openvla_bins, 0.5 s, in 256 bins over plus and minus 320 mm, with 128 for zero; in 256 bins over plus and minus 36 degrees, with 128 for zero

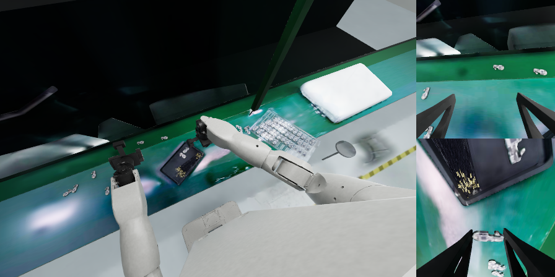R -22 28 898, -1 47 88, -48 -78 41, 45. L -408 79 746, -42 -34 84, 90 -29 32, 89. Base. Head -25 62. Camera 875, 2 -46 -89

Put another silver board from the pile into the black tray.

84 153 121 131 89 59 112 128 128 128 128 128 128 253 128 128 128 128 128
